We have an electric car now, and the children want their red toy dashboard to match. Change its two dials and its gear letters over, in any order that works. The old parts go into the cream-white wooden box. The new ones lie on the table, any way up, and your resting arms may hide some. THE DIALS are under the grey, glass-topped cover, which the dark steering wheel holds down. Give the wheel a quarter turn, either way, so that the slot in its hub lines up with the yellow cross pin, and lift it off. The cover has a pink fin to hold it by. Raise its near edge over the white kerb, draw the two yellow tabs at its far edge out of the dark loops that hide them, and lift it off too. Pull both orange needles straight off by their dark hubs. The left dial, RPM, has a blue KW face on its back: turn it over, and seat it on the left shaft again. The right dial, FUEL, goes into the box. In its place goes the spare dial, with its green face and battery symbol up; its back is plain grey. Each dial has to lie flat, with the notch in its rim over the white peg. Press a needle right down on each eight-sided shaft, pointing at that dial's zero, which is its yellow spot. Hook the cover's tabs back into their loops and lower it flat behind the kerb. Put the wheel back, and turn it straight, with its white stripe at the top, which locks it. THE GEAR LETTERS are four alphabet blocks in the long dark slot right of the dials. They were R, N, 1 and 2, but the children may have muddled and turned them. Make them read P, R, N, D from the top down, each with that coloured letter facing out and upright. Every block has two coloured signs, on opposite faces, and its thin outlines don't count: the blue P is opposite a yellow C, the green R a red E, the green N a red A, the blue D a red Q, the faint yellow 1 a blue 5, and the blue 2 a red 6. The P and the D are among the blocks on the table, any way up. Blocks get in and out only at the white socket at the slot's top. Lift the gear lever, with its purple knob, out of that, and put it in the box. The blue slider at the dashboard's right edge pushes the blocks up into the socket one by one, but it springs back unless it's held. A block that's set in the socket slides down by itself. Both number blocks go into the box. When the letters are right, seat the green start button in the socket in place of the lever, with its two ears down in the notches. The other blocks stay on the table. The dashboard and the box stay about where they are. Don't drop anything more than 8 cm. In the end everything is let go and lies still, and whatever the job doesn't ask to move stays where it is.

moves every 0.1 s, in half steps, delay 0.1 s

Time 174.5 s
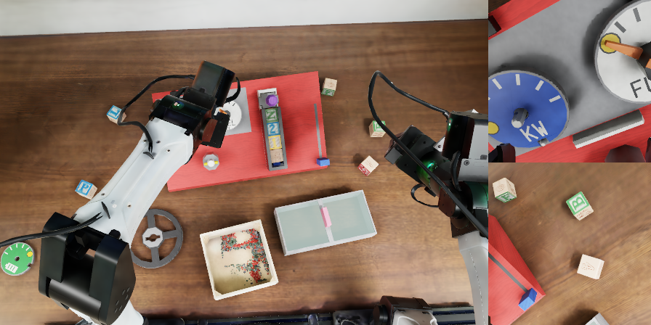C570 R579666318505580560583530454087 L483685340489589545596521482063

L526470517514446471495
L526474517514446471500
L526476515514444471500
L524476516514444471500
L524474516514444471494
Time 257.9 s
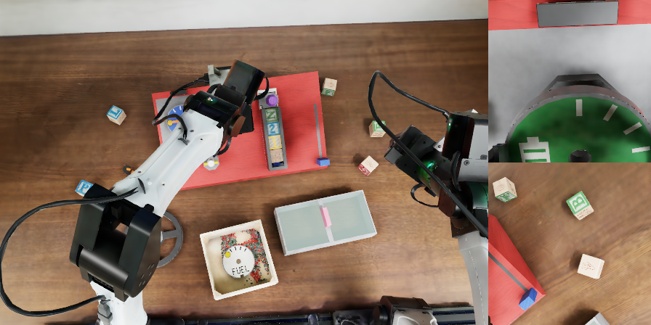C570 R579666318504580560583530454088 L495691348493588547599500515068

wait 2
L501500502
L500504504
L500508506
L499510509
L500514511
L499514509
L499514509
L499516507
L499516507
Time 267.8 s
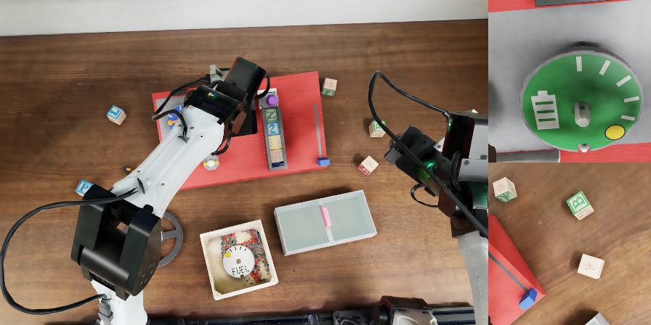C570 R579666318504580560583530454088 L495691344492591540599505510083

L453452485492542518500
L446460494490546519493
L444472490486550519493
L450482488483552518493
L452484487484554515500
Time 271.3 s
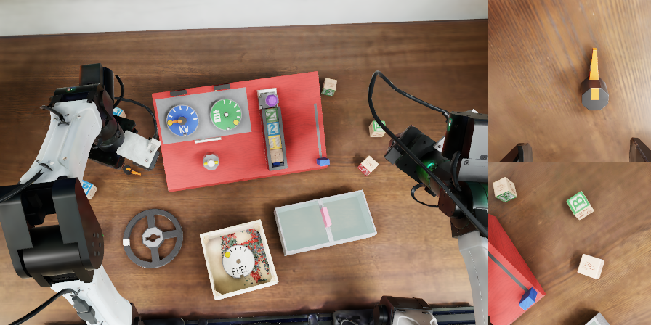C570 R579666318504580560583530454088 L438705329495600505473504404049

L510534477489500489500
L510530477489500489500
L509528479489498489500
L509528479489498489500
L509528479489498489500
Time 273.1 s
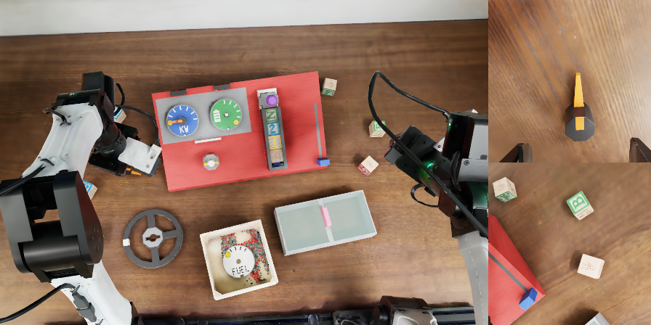C570 R579666318504580560583530454088 L439709326500600500472500404049

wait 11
L493506503499498503500
L488514503
L488524503
L493528503
L496524502
L498524496
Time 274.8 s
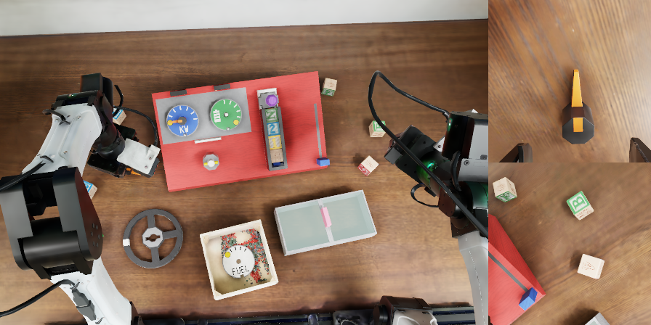C570 R579666318504580560583530454088 L438712326499600499473499404049

L498524496
L498526496
L498524496
L498524496
L498524496
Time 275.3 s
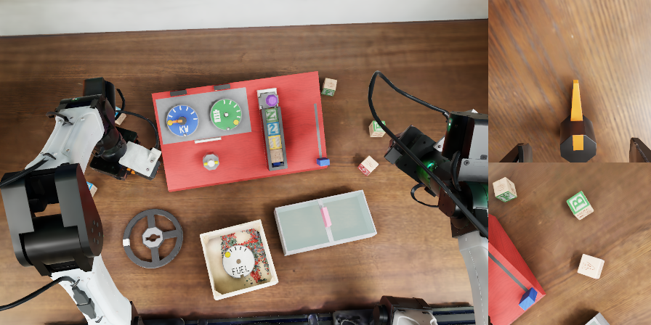C570 R579666318504580560583530454088 L438715326499600499473499404049

L498518496
L498514496
L499510498
L499510498
L499510498
L499510498
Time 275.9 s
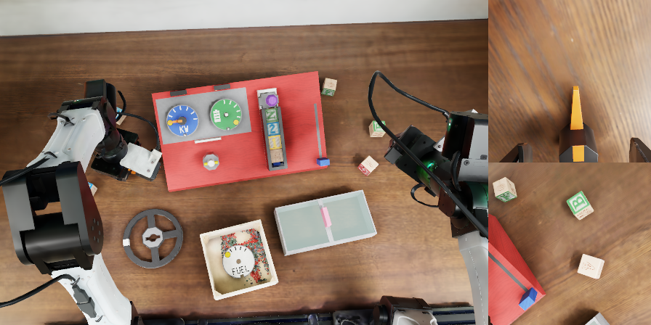C570 R579666318504580560583530454088 L438717326499600499473499404049

L498508496
hold
hold
hold
hold
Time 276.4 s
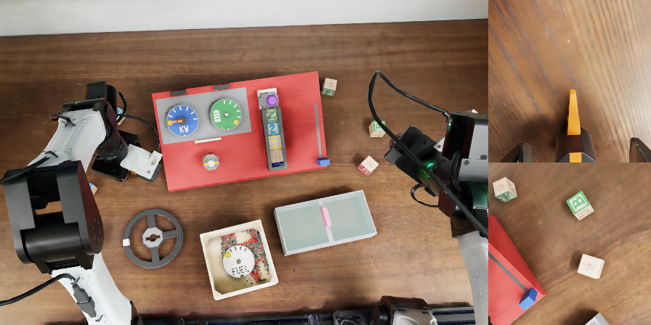C570 R579666318504580560583530454088 L437718325499600498473498404049

L500500500502500499460
L500500500502500499460
L502498499500500500473
L502498499500500500483
L500498500500500500483
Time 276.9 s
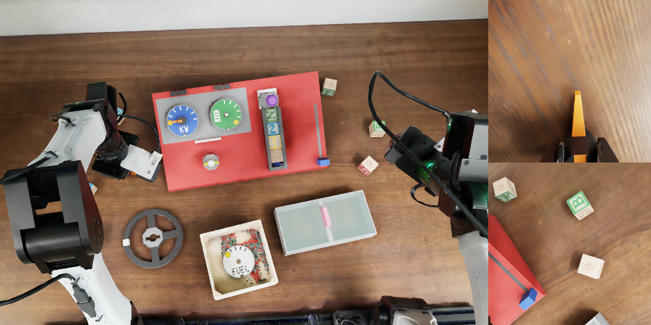C570 R579666318504580560583530454088 L437718326499600499472498404018

L500498500500500500483
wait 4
L503468503503500501490
L504436505505500502490
L519398520515504505490
L531360550531508511490
L554346564540512514490
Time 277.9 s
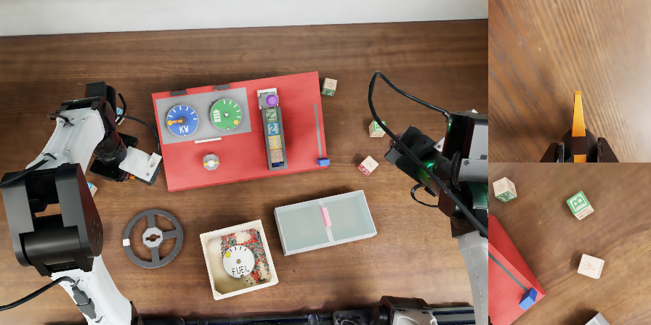C570 R579666318504580560583530454088 L438713323498600495472495404018

L577352562543516515490
L592370551540516514490
L596380545538514515490
L603386540539512512490
L608388536541512509490
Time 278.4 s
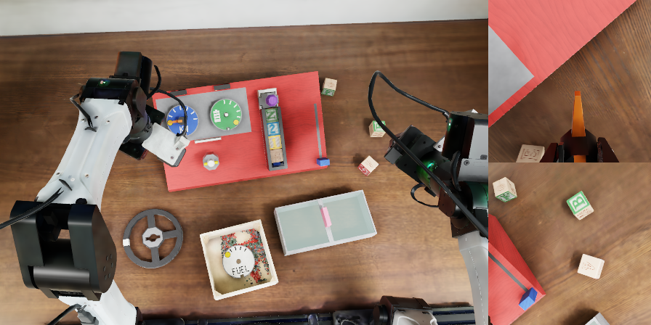C570 R579666318504580560583530454088 L455692332491598517458511410018

L600400528539510506490
L589410522536508503490
L582418521535506501490
L554428521530502499490
L560432521529502497490
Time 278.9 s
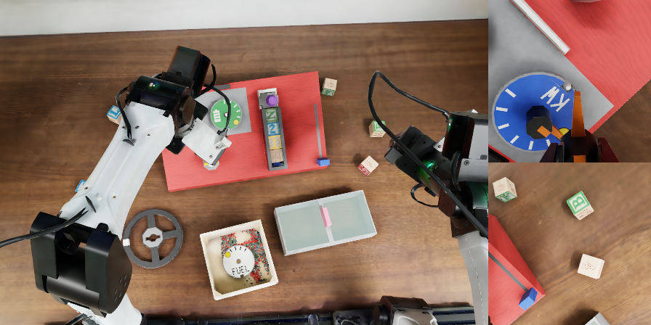C570 R579666318504580560583530454088 L474683334489594531447521418018

L572434523531504496490
L592434523535508495490
L594456524531508496490
L584476526526506496490
L564486526520502496490
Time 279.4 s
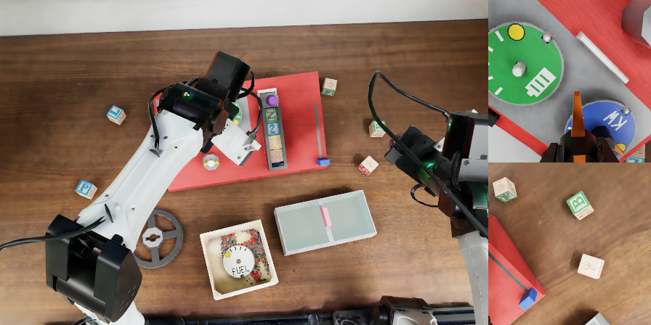C570 R579666318504580560583530454088 L489679337492589544441532425018

L543510526511500500490
L527522528506498500490
L519522527
L516512517
L512512514
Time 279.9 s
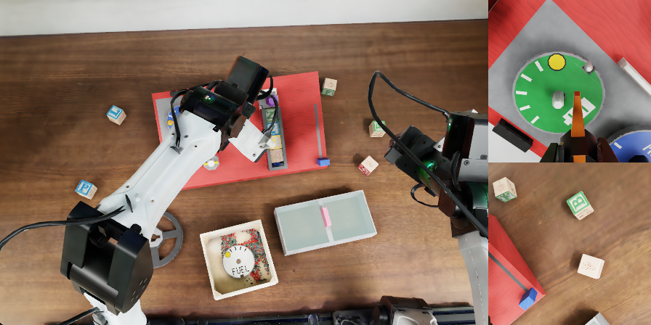C570 R579666318504580560583530454088 L495683341493587549440535428018

L508516514
L505522513
L504522509
L506520509
L504518509
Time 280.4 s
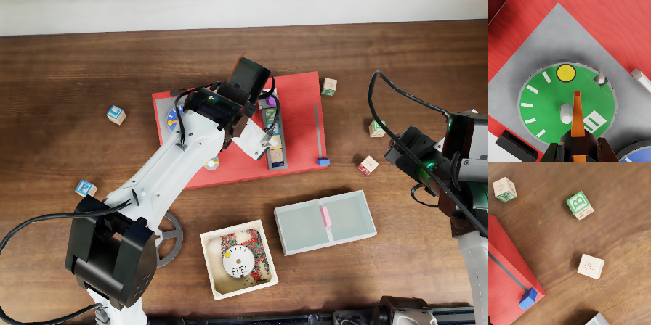C570 R579666318504580560583530454088 L496686343493587550441536428018

L502518510
L501514508
L500510506
L500506506
L500504504
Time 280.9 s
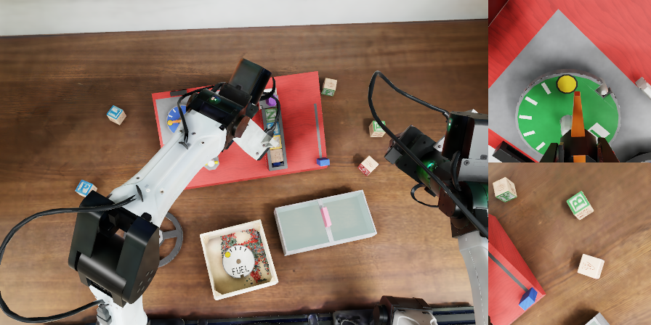C570 R579666318504580560583530454088 L496688344493587549440536428018

L500504504
L500504504
L498504505
L497504503
hold
hold
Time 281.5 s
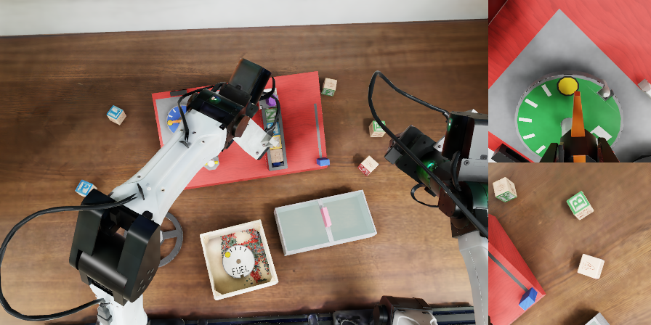C570 R579666318504580560583530454088 L496689344493587550441536428018

hold
L498500505499502503490
L496502510
L493502516
L496498517
L502492516
